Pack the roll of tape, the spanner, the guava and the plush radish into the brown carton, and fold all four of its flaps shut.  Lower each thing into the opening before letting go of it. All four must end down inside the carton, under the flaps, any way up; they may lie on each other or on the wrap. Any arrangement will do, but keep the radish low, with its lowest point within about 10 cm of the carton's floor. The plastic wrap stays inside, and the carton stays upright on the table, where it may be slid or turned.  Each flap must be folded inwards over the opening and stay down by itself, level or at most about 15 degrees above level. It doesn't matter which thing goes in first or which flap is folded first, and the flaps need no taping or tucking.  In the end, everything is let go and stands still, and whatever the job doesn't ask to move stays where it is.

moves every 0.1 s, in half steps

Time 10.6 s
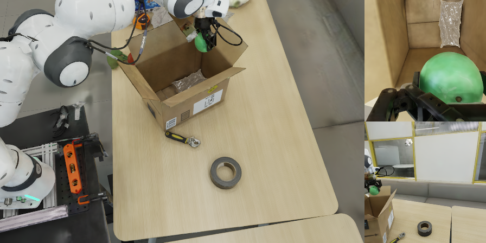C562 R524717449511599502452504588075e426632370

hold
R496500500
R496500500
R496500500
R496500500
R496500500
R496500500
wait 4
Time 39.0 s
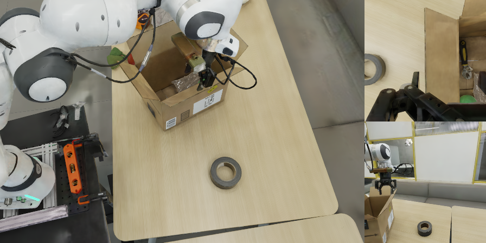C562 R513709395475596484451501587077e425617352

R602508344505498488500
R602536349505498488500
R602554353504496486500
R598574362503496489500
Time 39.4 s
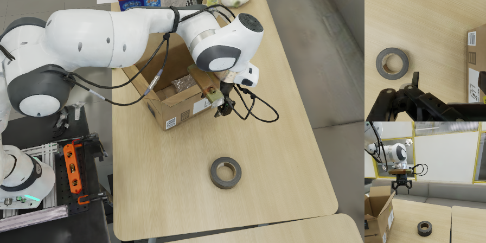C562 R527712372480597488451500587077e429617344

R597592369503496489500
R596612379503496489500
R595626387503498489500
R589640397504498491500
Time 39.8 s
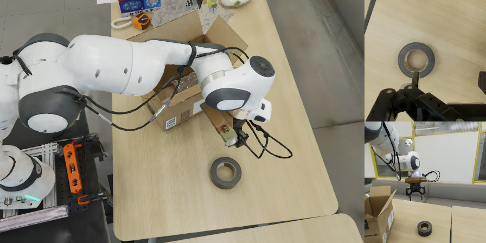C562 R538728352485598491450501587077e435623338

R584648404507498492500
R581656415507498492500
R582660421506498490500
R576666436506496490500
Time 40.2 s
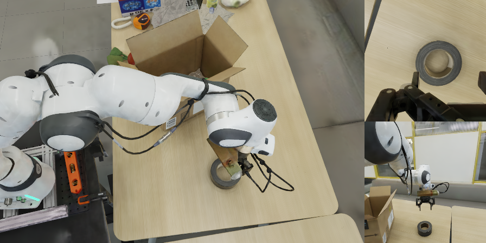C562 R545750337489599494451500587077e443634333

R571670446506496490500
R560656463504496491500
R553642476505498493500
R544610492503498494500
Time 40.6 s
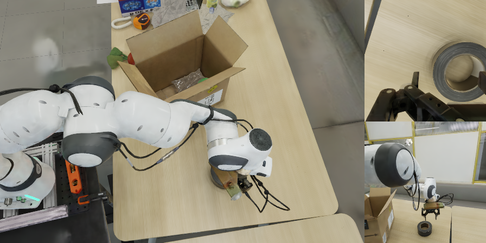C562 R549772330491600495450500587077e449648330

R539582501504498495500
R535548506
R532524508
R529510507
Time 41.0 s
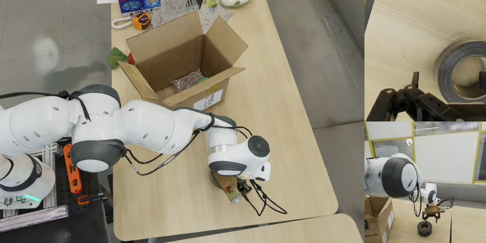C562 R551779330492600496450500587077e451655330

R526506506
R523508505
R519510506
R518510504
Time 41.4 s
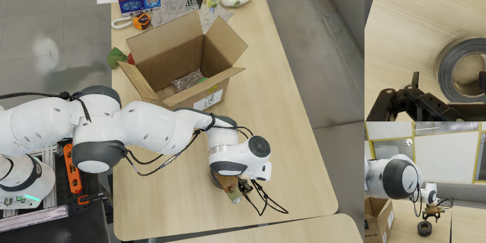C562 R552780330493600497450499587077e451656329

R517504502
R514496501
R510490501
R505490502
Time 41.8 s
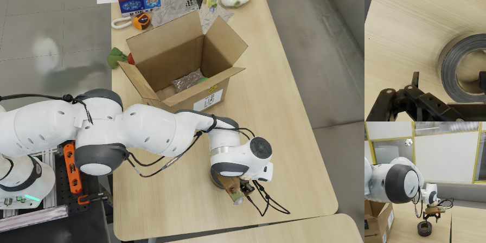C562 R554781330494600497449499586077e452659329

R501492502
R496496502
R496500500
R495502498
R495502498
R496500500
R496500500
R496500500
R496500500
R496500500
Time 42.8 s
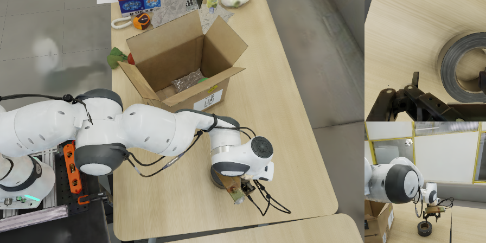C562 R554780330493600497449499586077e452659329

hold
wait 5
R502514504
R504530507
R505546509
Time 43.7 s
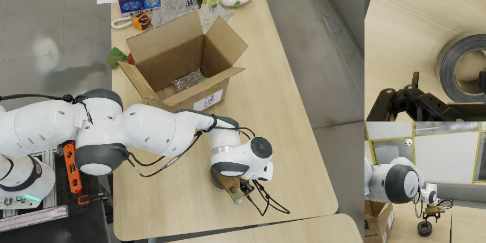C562 R553781331492600497449498586077e452659329

R507560508
R510568506
R515570503
R519568501
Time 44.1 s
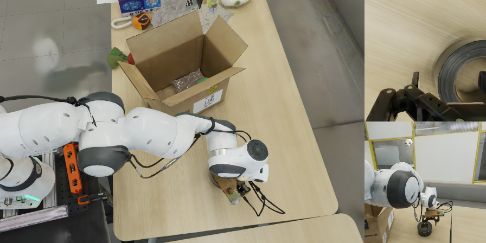C562 R551789331491600497449498586077e452663329

R521564500
R521554500
R522546499
R522534499
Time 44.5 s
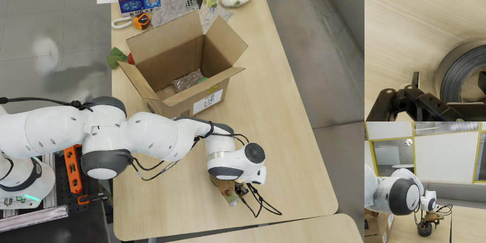C562 R551795331491600497449498586077e453669329

R522524499
R522516499500502496460
R521512500500502496460
R520512498500502496460
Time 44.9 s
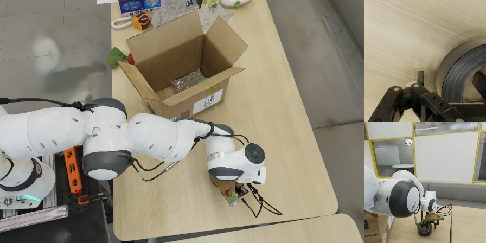C562 R551796331492600497449498586061e453670329

R518514499500502496460
R517512498498502496460
R517508498498502496460
R514502497498502496461
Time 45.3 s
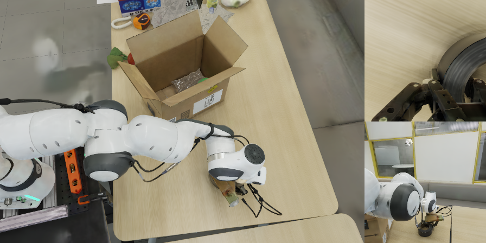C562 R553798332493600497449499586030e453673329

R509498495499500498470
R503498496499500498470
R500498496498500501470
R500498496
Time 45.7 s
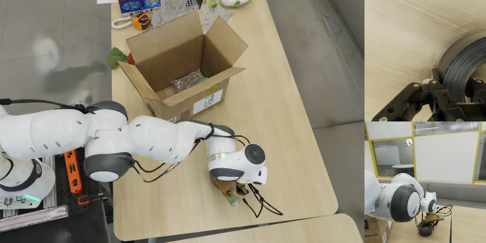C562 R554798332494600497449499586030e453674329

R500498496
R498498496
R498498496
R496498497
R496498497
R496498497
R496498497
R497498499
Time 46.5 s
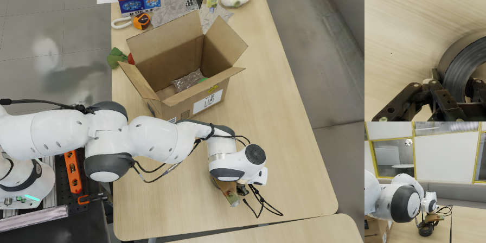C562 R554798331494600497450499586030e453674329

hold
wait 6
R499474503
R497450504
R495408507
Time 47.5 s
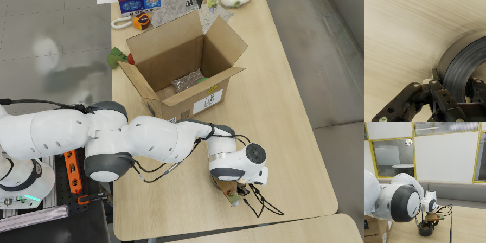C562 R554796331494600496449500586030e453672329

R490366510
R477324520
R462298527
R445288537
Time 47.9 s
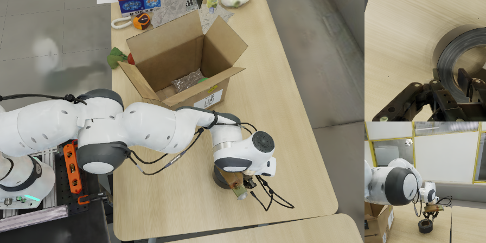C562 R557775334495600496448501586025e451658331

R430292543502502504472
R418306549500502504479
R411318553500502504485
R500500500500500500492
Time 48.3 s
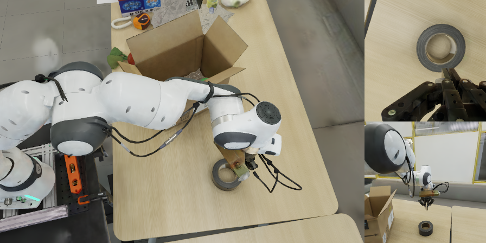C562 R552747341495600496449500586001e445637333

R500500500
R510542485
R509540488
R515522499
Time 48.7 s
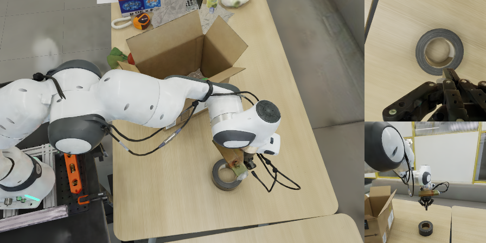C562 R551749340493600495449500586000e445637334

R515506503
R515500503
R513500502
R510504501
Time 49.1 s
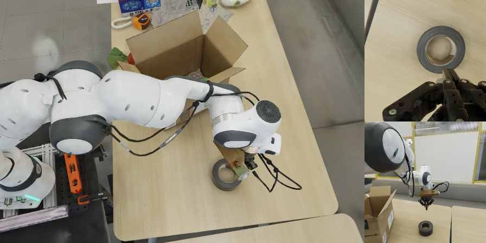C562 R553748340494600495449501586000e445637334

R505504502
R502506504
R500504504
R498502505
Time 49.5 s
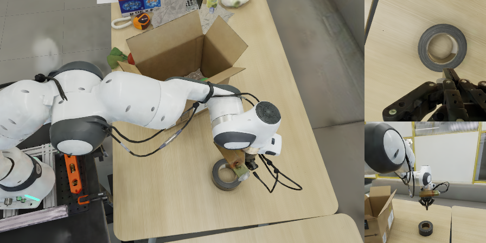C562 R553749340495600496449501586000e445637333

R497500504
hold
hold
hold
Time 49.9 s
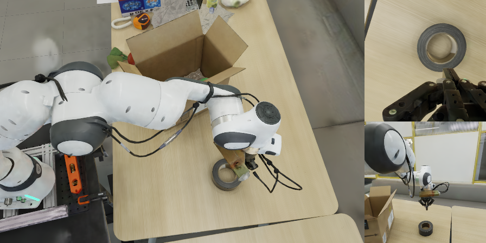C562 R553749340495600496449501586000e445638333

R502516495501500502540
R507532487500500500540
R512566475502500499540
R519592469502502499540
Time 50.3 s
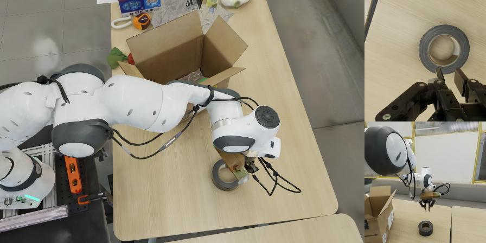C562 R553754338495600496448501586023e446640332

R526620463504502498540
R530636463504502498540
R532632471504500498540
R531622478505500497533
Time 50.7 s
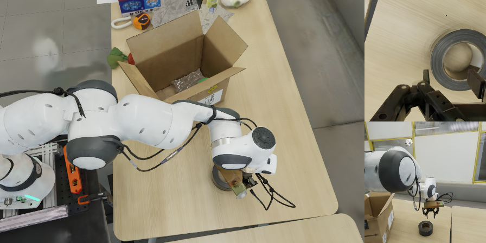C562 R555772332495600497449500586057e450652330

R531592490504500495525
R529566495504502495516
R524536503504502498508
R519514506
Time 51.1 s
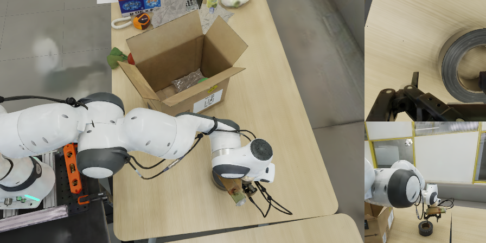C562 R557783329497600497449500586078e452662328

R514502508
R509498509
R505498509
R499500507
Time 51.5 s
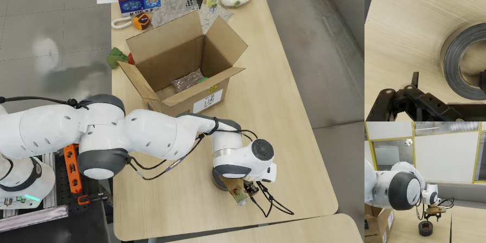C562 R559783330497600498449500586078e453664328

R498502505
R497502504
hold
hold
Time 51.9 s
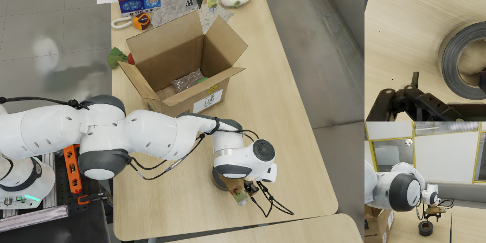C562 R559783331496600499449499586078e453665328

hold
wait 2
R489508497
R479518495
R477532496
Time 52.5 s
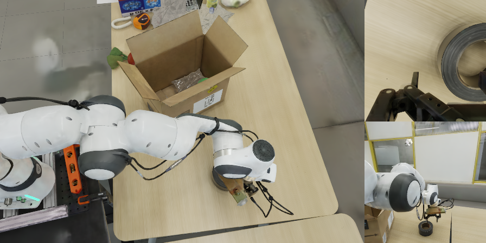C562 R558784331496600499449498586078e453665328

R479544495
R486550496
R491554496
R496552497
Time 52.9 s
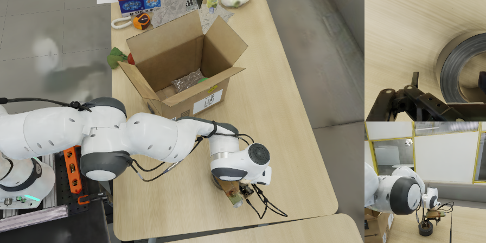C562 R555791330494600499449498586078e453668328

R503548496
R508540498499500494500
R512532498499500494500
R512520498499500494500
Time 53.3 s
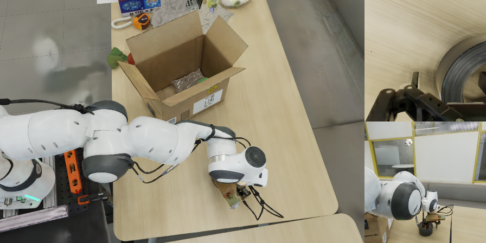C562 R554797330494600499449498586078e453672328

R512512498499500494500
R512506498499500494460
R512502498499500494460
R510502497500500496460
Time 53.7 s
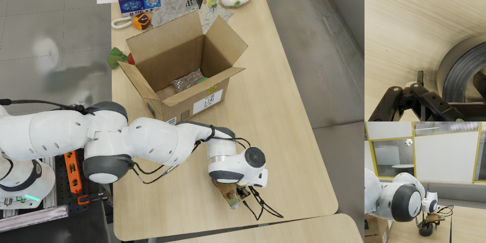C562 R554797330495600499449498586062e453673328

R510502497500500496460
R507502496500500496460
R505502497499500498460
R501502497499500498461
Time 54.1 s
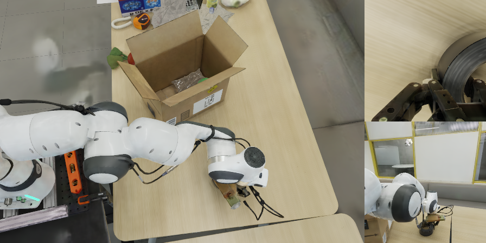C562 R555797330496600499449499586030e453673328

R500502496499500498470
R500502496500500500470
R500502496500500500470
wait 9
R498476501
R498452501
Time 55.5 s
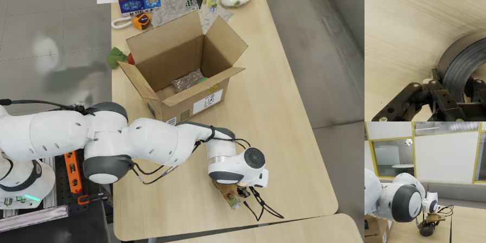C562 R555797330497600499449499586030e453672328

R494408506
R487366514
R473318530
R459288545
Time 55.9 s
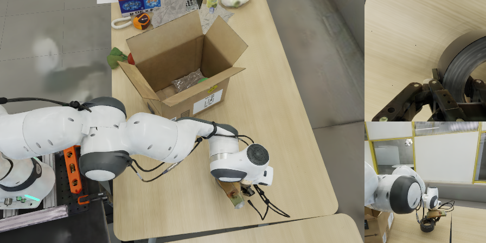C562 R559785329500600499449501586029e452664328

R439274559499500507490
R420274566499500510490
R406280574499502510490
R397288574499504510490
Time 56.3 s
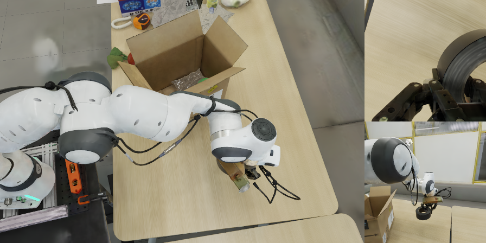C562 R556757338501600500447501585029e447642331

R390298578499504510490
R386304580496504509490
R384312588496504509490
R381320595495504507490
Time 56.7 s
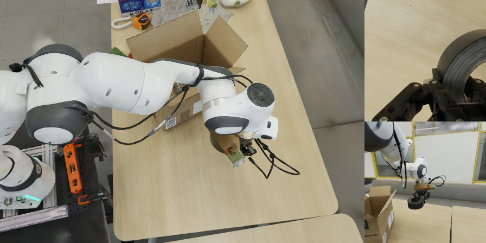C562 R548732351499600501447499585029e436624335

R376332602494504506490
R374342607492504507490
R367358616490504507490
R364372622488504507490
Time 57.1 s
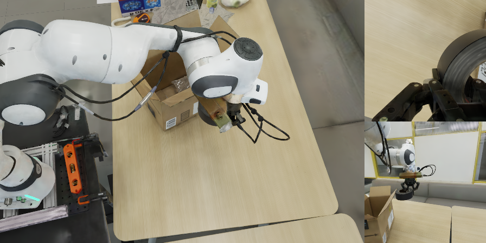C562 R536712368498600500448499585029e425612339

R360394631485506506490
R358412637483506507490
R357440639481506506490
R360462640479506507490
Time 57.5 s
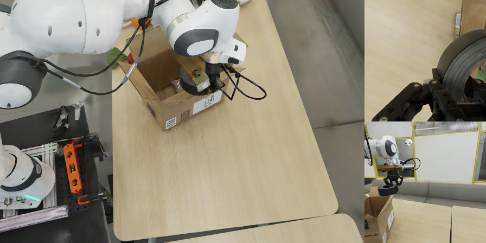C562 R520702391495600495448502586029e417607345

R364492635478506505490
R371514632475506504490
R384542618475506504490
R396566609475506504490
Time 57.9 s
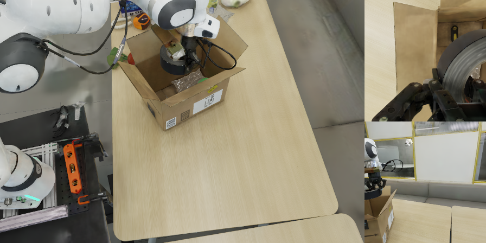C562 R502707412492599487449507586029e414608352

R421580582477506504490
R444582560479506503490
R473562533484506500490
R491542516489506497490
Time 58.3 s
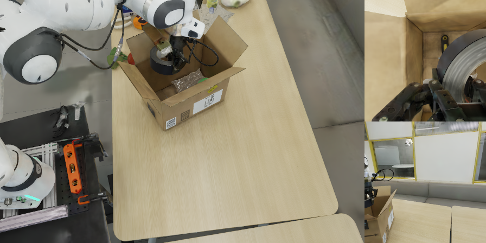C562 R493723422488597479449512585029e416614360

R499512507493504495490
R500488504495504496490
R499472503495502496490
R497468504495502496490
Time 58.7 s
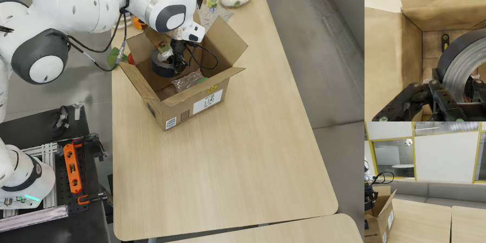C562 R494726422488597479450513585029e418616362

R496468502495502496490
R493470499495502496490
R490474499495502498490
R487478498
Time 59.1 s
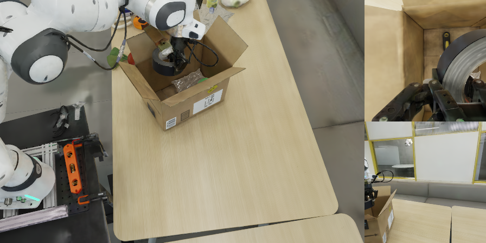C562 R494724423490597478450514586029e418616362

R487484498
R493490495
R495496496
R498502496
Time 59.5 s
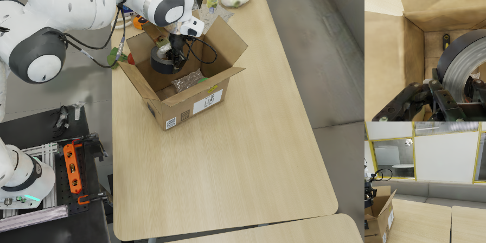C562 R493722423490597477451515586029e417615361

R498504496
R499504498
R499504498
R499504498
R499504498
R499504498
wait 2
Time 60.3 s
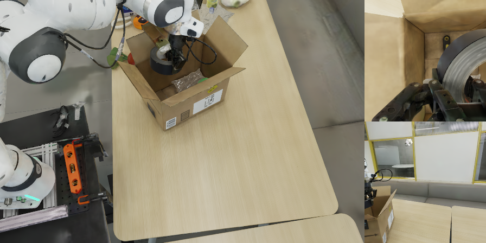C562 R493723422489597476451515586029e417615361

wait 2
R505522502501500497490
R507544501
R510584501502498495490
R514616501502498495490
R514652501
